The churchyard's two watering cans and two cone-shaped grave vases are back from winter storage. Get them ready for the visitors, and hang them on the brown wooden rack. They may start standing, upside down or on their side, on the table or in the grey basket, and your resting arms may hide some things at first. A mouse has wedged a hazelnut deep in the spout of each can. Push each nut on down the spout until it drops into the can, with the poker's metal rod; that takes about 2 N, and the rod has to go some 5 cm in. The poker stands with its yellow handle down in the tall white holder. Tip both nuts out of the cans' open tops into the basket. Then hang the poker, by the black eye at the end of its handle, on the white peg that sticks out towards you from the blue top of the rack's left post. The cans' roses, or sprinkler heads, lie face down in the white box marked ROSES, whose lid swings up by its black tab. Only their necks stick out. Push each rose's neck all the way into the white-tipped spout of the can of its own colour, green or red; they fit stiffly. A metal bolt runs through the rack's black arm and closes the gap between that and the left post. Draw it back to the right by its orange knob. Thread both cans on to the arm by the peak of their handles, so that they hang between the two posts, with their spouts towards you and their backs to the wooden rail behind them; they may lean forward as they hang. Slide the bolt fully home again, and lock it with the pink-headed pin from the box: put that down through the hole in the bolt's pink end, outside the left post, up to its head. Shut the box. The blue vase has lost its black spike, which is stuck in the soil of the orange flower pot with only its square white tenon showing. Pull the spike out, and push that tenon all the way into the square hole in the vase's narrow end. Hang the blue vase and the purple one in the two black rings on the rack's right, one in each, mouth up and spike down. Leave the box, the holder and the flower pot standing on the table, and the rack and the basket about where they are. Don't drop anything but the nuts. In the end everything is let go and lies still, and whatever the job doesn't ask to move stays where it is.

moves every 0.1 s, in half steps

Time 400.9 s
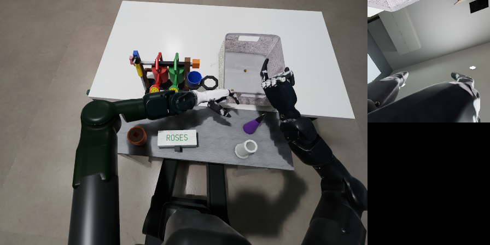C568 R573601337518491598407466514070e621635244 L546637317573550454556494583054e443604294

R506498499e493518495 L562552494491502497500
R504506499 L547540488491504497500
R496514501 L547540490494504499500
R498512502 L552546497494502499500
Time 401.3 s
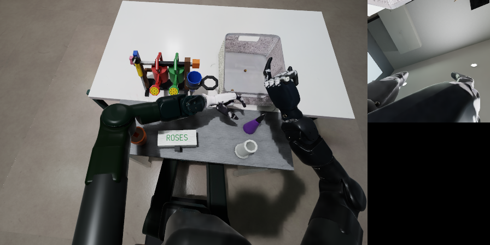C568 R574600337519490598408464514070e621636244 L555644317574547451556497582054e452610294

R498510502 L558552496494502499500
R498510500 L543538489494504499500
R498510500 L535532492
R500508502 L534530496
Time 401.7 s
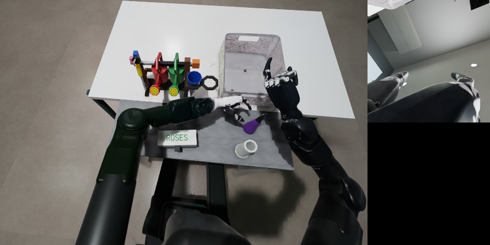C568 R574600337519490598408465514070e621636244 L563651318574545450557498582054e462615293

R500508502 L532532497
R500508502e494512499 L529526491
R498508502e494512499 L519518493
R498510502 L515514491
